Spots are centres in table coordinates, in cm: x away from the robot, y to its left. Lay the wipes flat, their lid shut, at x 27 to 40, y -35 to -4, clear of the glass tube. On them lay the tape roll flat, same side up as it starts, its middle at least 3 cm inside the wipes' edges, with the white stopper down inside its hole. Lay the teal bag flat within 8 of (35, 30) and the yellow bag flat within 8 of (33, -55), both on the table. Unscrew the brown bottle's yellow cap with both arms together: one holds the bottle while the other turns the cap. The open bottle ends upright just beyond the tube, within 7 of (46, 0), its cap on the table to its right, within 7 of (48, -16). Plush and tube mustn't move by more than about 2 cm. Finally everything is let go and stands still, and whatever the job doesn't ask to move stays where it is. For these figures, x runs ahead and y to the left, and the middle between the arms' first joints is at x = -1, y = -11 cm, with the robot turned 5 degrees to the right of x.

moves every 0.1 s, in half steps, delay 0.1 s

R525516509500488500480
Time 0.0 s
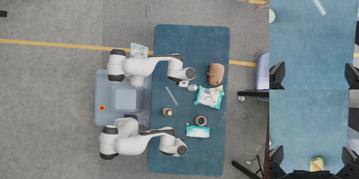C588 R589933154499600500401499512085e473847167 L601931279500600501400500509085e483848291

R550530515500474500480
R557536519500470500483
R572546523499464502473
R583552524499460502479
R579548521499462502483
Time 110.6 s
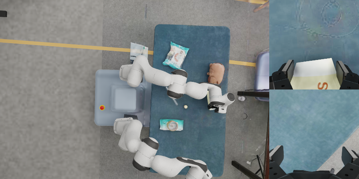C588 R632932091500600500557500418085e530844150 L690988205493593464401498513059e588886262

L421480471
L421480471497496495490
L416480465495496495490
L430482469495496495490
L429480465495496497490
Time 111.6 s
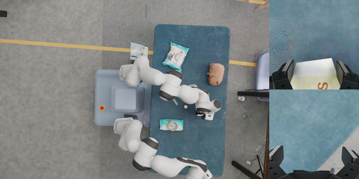C588 R632932091500600500557500418085e530844150 L660982193492593465401497514059e572865260

L440480470495494495490
L442480468495494495490
L442482462497494495490
L434482453497494495490
L445484457495494495490
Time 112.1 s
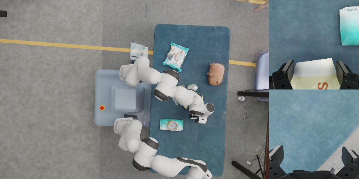C588 R632932091500600500557500418085e530844150 L647979188492593465401497514059e565859259

L445484450495496495490
L444482448495494495490
L441482441495494495490
L454484448495494495490
L453486442495494495490
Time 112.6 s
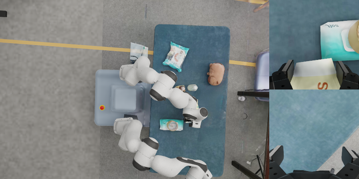C588 R632932091500600500557500418085e530844150 L633977178493593465401498515059e558856258

L454486438495494497490
L450488431495494497490
L462490440495496497490
L462490434497496495490
L463490428497496495490
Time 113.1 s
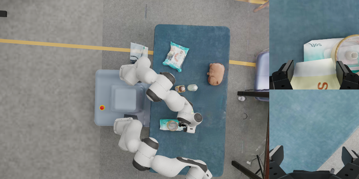C588 R632932091500600500557500418085e530844150 L623975169492593464401497515059e554854256

L461490419497496495490
L471492428497496495490
L475492423497496495490
L481492414495496495490
L480494404495496495490
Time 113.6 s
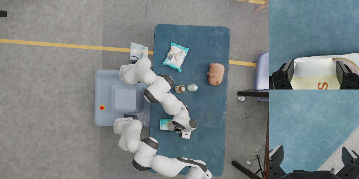C588 R632932091500600500557500418085e530844150 L613974158492593465401497514059e551854253

L490498413495496495490
L490504404495496495490
L494510397497496495490
L492512388497496495490
L498512400495496497490
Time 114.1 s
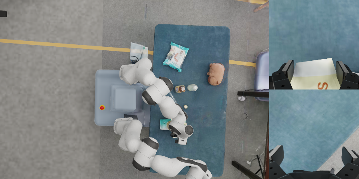C588 R632932091500600500557500418085e530844150 L605972145493593465401498514059e549856248

L497512396495496497490
L497512394495496497490
L495512385497496495490
L499512401
L498514398
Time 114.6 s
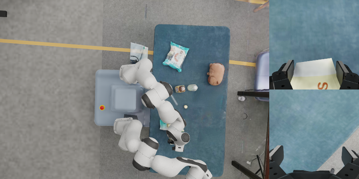C588 R632932091500600500557500418085e530844150 L599972130494593464401499514059e549861242

L495516395
L492514388
L497514404
L495524401
L494532399
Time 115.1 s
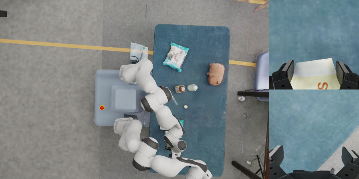C588 R632932091500600500557500418085e530844150 L594972117494593464401499514059e548867234

L491540392
L496536406
L497552410
L498566415
L498578415
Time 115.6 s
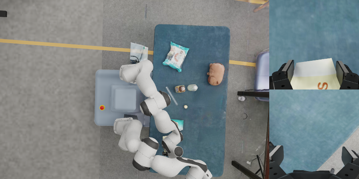C588 R632932091500600500557500418085e530844150 L589978105494593464401499513059e548876226

L502590424499500498490
L505590433
L510578445
L516566455
L519554461495498497490
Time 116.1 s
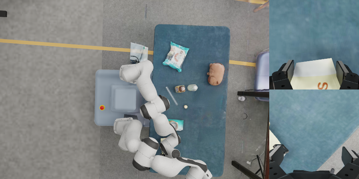C588 R632932091500600500557500418085e530844150 L586991099493594465401498514059e549887220

L517546465495498497490
L517540467493498496490
L516534469493498496490
L514532471493498496490
L514526471493498496490
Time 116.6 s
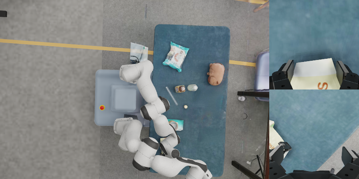C588 R632932091500600500557500418085e530844150 L587998098493594466401497514059e550892218

L514524471493498496490
L514526471493498496490
L512528470493498496490
L512524470493498496490
L512520472493498496490
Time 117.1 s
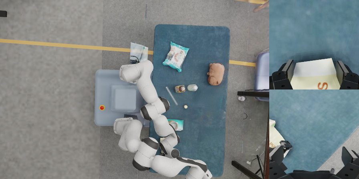C588 R632932091500600500557500418085e530844150 L587999098493594466401497514059e550894217

L512514472493498496490
L512510472493498496490
L512510472491498496490
L512510472493498496490
L511510474493500496490
L511512474493500496490
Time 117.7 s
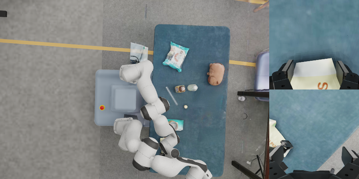C588 R632932091500600500557500418085e530844150 L587999097493594466401498514059e550895217

L511512474493500496490
L511512474493500496490
L511512474493500496490
L511510474493500496490
L509510475493500496490
L507508481
L504504485
L505502489
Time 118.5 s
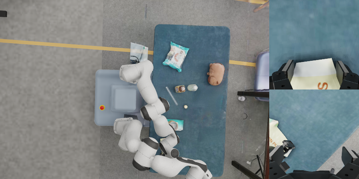C588 R632932091500600500557500418085e530844150 L588999095494593464401499513059e550897216

L504502491
L504502491
L504502491
L504502491
L504502491
L504502491
L502502492
L502502494
L501502496
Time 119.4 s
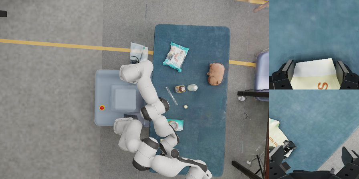C588 R632932091500600500557500418085e530844150 L588999094495593463401500513059e550898216

hold
hold
hold
L500502500500500500522
L500502500500500500522
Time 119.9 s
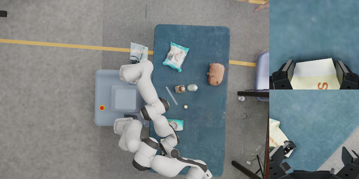C588 R632932091500600500557500418085e530844150 L589999094495593463401500513059e550898216

L500502500500500500522
L500500500500500500515
L500498500500500500505
L500496500
L501462513
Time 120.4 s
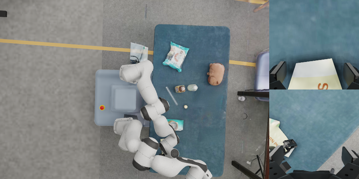C588 R632932091500600500557500418085e530844150 L589999094495593463401500513080e550897216

L503430528
L504394540
L502366556
L499356568
L494358577507502504500
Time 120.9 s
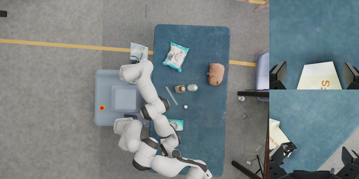C588 R632932091500600500557500418085e530844150 L591990093497591460401502513080e550891218

L489402572509502504500
L486446562509502504500
L484484554509500504500
L484506545509500504500
L485510540509500504500
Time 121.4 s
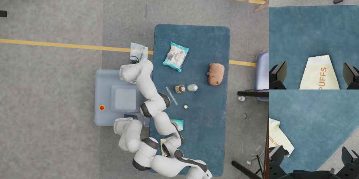C588 R632932091500600500557500418085e530844150 L591974098497591460401502513080e548879224

L489502534507500504500
L490498530507500504500
L490494528505500503500
L490494528505500503500
L490494528505500503500
L490494528505500503500
L490494528505500503500
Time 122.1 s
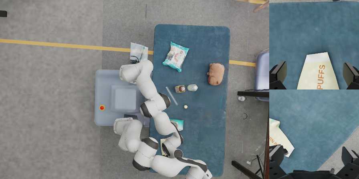C588 R632932091500600500557500418085e530844150 L591975099496592461401502513080e548879224

L493494527505500503500
L494494523
L496496515
L497500510
L497502505
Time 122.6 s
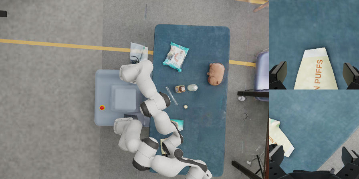C588 R632932091500600500557500418085e530844150 L590975102496593462401501513080e548876226

L499502504
hold
hold
hold
hold
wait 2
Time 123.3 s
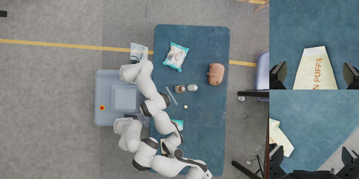C588 R632932091500600500557500418085e530844150 L590975102495593463401500513080e548876226

hold
hold
hold
hold
hold
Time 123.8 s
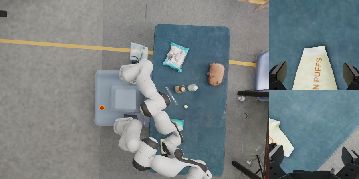C588 R632932091500600500557500418085e530844150 L590975102495593463401500513080e548876226

hold
hold
hold
hold
hold
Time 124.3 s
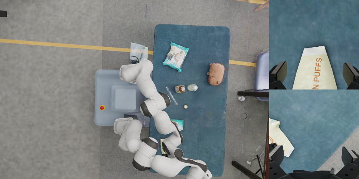C588 R632932091500600500557500418085e530844150 L590975102495593463401500513080e548876226

done
